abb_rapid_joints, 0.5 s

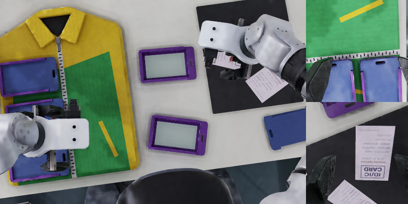R joints -72 -55 84 18 42 36 41, 303 -157 35, 7 25 -97, 94 -35 -2, 71. L joints -80 88 -105 -26 -32 16 -38, 183 158 73, -4 -34 -94, -100 9 1, 79. Camera 93 17 987, 15 -2 -99, -14 -99 0
T_ROB_R: MoveAbsJ [-72.2,-54.6,83.8,18.1,42.3,35.6,41.0], vmax, fine, tool0;
T_ROB_R: g_MoveTo 70.7;
T_ROB_L: MoveAbsJ [-80.5,88.2,-104.8,-26.5,-32.4,16.5,-37.9], vmax, fine, tool0;
T_ROB_L: g_MoveTo 78.8;

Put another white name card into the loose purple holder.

T_ROB_R: MoveAbsJ [-72.9,-54.2,84.0,22.4,41.0,33.7,42.7], vmax, fine, tool0;
T_ROB_R: g_MoveTo 70.4;
T_ROB_L: g_MoveTo 80.2;
